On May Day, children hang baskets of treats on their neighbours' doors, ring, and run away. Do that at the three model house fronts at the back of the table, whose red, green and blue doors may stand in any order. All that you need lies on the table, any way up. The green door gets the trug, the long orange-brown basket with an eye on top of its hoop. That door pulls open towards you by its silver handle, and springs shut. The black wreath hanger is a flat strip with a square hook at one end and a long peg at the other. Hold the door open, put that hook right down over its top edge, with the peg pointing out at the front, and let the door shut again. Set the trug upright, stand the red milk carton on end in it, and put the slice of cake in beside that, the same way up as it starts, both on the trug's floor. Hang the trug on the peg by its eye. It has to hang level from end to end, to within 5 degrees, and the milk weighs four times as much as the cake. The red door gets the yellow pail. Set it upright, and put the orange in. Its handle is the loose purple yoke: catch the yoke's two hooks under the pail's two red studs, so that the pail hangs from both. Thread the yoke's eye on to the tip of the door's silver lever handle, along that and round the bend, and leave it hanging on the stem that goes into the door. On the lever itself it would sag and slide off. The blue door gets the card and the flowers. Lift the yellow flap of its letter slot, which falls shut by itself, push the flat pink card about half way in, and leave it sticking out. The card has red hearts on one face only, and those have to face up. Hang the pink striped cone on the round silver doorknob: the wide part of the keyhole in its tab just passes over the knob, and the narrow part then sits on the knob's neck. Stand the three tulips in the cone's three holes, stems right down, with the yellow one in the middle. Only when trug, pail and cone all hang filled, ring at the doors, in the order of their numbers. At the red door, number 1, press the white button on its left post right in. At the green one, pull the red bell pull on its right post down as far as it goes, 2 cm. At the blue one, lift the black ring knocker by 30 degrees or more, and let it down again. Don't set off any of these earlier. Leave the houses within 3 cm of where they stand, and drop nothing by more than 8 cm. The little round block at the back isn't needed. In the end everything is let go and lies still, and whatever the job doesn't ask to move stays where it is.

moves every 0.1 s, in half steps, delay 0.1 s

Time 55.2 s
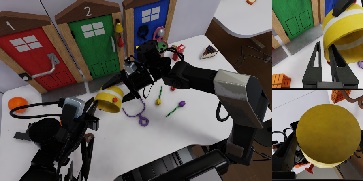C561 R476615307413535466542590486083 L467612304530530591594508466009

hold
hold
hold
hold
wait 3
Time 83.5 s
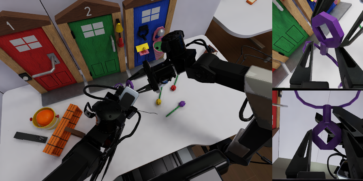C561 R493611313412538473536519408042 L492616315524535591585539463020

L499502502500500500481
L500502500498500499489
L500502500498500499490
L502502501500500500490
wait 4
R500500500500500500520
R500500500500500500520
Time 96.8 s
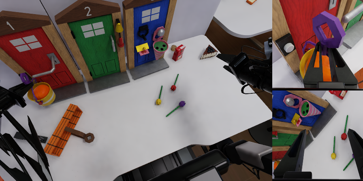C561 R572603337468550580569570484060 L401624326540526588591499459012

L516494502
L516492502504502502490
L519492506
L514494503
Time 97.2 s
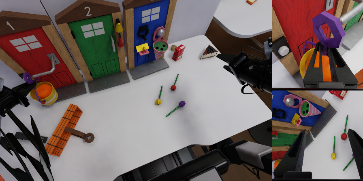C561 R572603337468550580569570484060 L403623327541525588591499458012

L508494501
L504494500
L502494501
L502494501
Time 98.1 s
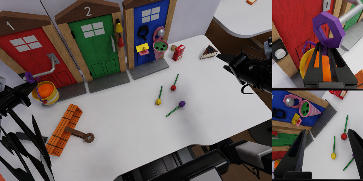C561 R572603337468550580569570484060 L404623327541525588591500458012

hold
L507498503
L515498506
L525498508
L529498509
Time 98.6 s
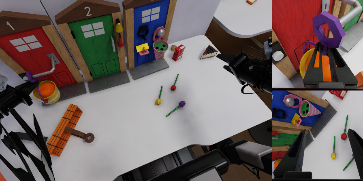C561 R572603337468550580569570484060 L406622328541525588591500458012

L532500511502498501490
L534500512502494501490
L539500511500490500490
L542500513500488500490
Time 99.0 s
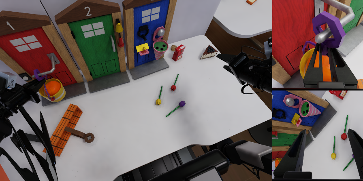C561 R572603337468550580569570484060 L412622331536525590593500463012

L542498513502486501490
L539500511500484500490
L529500508500474500490
L519498506501466498490
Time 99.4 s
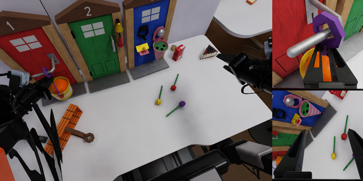C561 R572603337468550580569570484060 L418622333525525594597500475012

L518498503503466499490
L518500503502466501490
L516500502500466500490
L516498504500466500490
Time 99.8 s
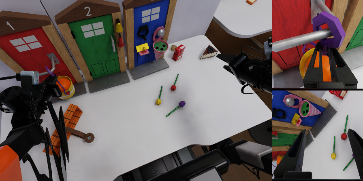C561 R572603337468550580569570484060 L420623334499525597600499501012

L510500506500464500490
L510500508501464498490
L510500508501466498490
L509500510500466500490
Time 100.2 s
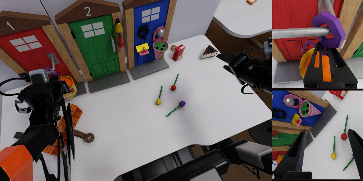C561 R572603337468550580569570484060 L420623334472525593596499529012

L507502509498464499490
L506504511498464499490
L508502512498466499490
L506502511500466500490
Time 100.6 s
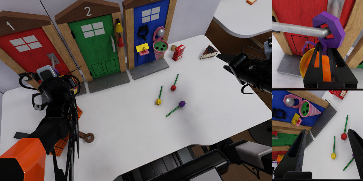C561 R572603337468550580569570484060 L420622335445526580582499557012

L504500512500464500490
L504502512498464499490
L503502514498464499490
L503500514498464499490
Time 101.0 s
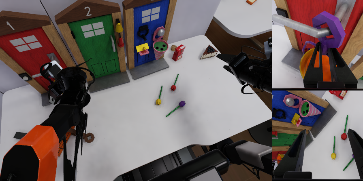C561 R572603337468550580569570484060 L420622336426526562564498577012

L500500517498466499490
L499500519497466501490
L498506516497476501490
L500512515497486501490
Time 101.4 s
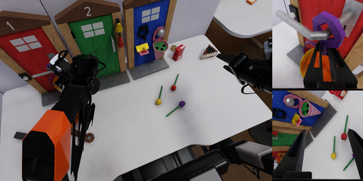C561 R572603337468550580569570484060 L420622338415526545546498589012

L498510506497494501490
L498504504
hold
hold
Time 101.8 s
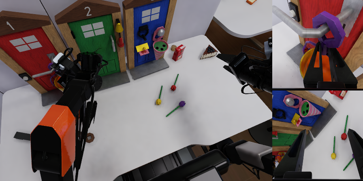C561 R572603337468550580569570484060 L420623339413526541542498591012

hold
L500502500499500502518
L500502500500500500518
L500502500498500499514
hold
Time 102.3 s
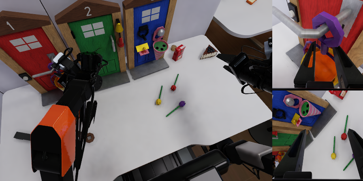C561 R572603337468550580569570484060 L420623339413526541543499590028

hold
hold
hold
L517494490
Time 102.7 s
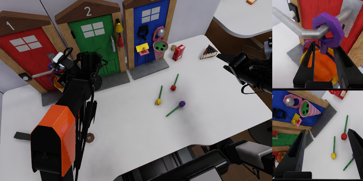C561 R572603337468550580569570484060 L420623339413526541543499590028

L536486480502500501500
L551486475495506502534
L555486471490512504534
L542498465477524508521
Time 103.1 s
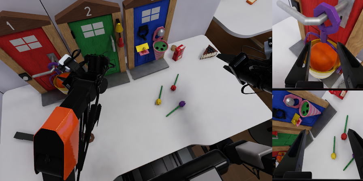C561 R572603337468550580569570484060 L426622336413526543544501590050

L532510463467538512500
L524520458462544515500
L520522452458546518500
L518524451458546518500
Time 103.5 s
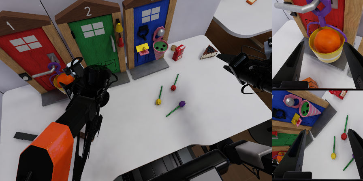C561 R572603337468550580569570484060 L433625328426532559567531567062

L516524450458546518500
L515526452456546517500
L515526452455546516500
L513524451456546519500
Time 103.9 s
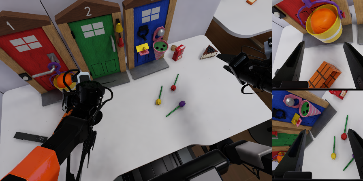C561 R572603337468550580569570484060 L438630320445545570579555527062

L516522450456546519500
L515522452456546517500
L516518455456546517500
L514518454456544517500
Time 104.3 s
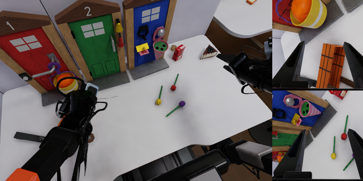C561 R572603337468550580569570484060 L442634312460560570574566486062

L516520455456544517500
L515518458458546518500
L517522459456546517500
L519522458456546517500
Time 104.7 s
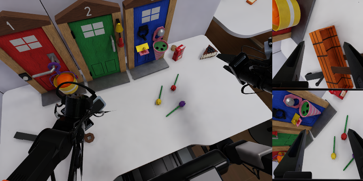C561 R572603337468550580569570484060 L446639303474577559553562442062

L522520457456548517500
L520524456454548518500
L522524457454546518500
L521524459455546516500
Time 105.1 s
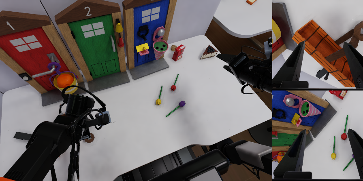C561 R572603337468550580569570484060 L449644293480590540521544412062

L521524459455548516500
L518522460456546517500
L518520462458544518500
L515516469466536514500
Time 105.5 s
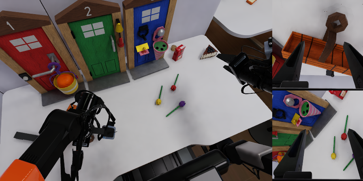C561 R572603337468550580569570484060 L453648283478596515482511402062

L512514477474528511500
L506508490487514505500
L503504497495504502500
hold
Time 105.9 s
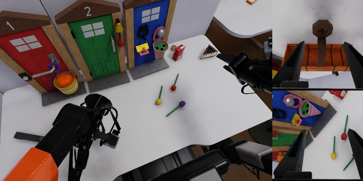C561 R572603337468550580569570484060 L455650281475597507471499404062

hold
hold
L495522502501500498500
L492538503502500494500
L487542499
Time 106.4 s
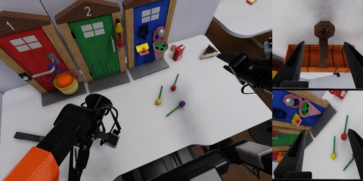C561 R572603337468550580569570484060 L454652281476597508470500405062

L490534498
L492526499
L494522500499500497500
L494518500
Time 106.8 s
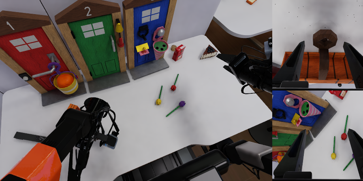C561 R572603337468550580569570484060 L453659281477597507470500405062

L496512500
L496512498
L497514501
L496516500
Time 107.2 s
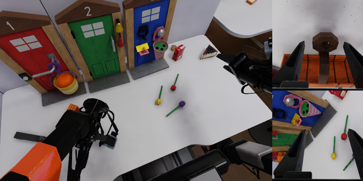C561 R572603337468550580569570484060 L452661282477597508470501404062

L496518500
L496512498498500499460
L497506497498500499460
L498502499500500500460
